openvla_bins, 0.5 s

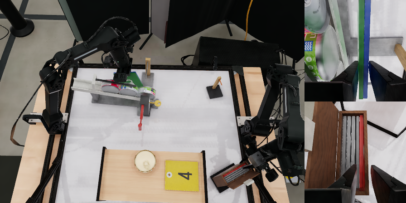R 363 249 880, -50 57 65, -46 -81 36, 16. L -108 -130 1019, 20 46 87, 13 -89 44, 10. Camera 1066, 1 -40 -92

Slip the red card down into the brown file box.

128 123 116 128 128 128 52 149 138 130 130 130 125 0
